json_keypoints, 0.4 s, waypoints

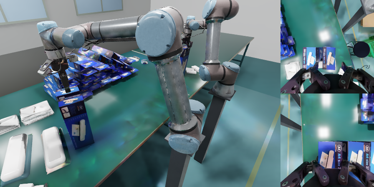R 539 -648 335, 6 -1 -100, 100 -5 6, 73. L 555 626 436, -1 0 -100, -95 33 0, 87. Camera -199 900 874, 55 -63 -56, -75 -66 0
{"right": {"points": [532.3, -647.6, 454.4, 493.1, -646.0, 331.9, 585.3, -650.6, 337.3]}, "left": {"points": [555.6, 626.2, 555.7, 504.5, 643.3, 435.9, 605.4, 608.4, 435.5]}}

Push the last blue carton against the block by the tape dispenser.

{"right": {"points": [532.5, -648.3, 455.2, 490.7, -646.6, 332.6, 588.0, -651.4, 338.2]}, "left": {"points": [554.7, 625.6, 556.3, 503.8, 642.9, 436.4, 605.2, 608.1, 436.2]}}
